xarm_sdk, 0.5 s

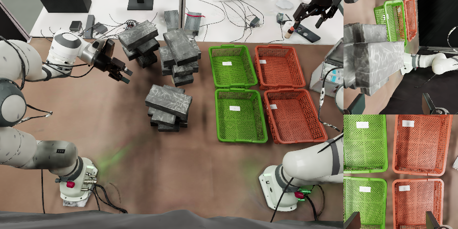R 555 -524 506, -6 -4 -100, 8 -100 3, 88. L 384 244 341, -31 -86 -40, -12 -38 92, 79. Camera -171 12 1095, 44 3 -90, 4 -100 -1
right.set_servo_cartesian([554.8, -524.3, 505.5, 178.1, 3.6, 4.6])
right.set_gripper_position(850)
left.set_servo_cartesian([384.4, 243.8, 341.4, 113.4, 0.9, -19.2])
left.set_gripper_position(761)

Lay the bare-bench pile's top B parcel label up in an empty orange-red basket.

left.set_servo_cartesian([376.7, 231.8, 336.5, 110.2, 0.1, -19.9])
left.set_gripper_position(765)
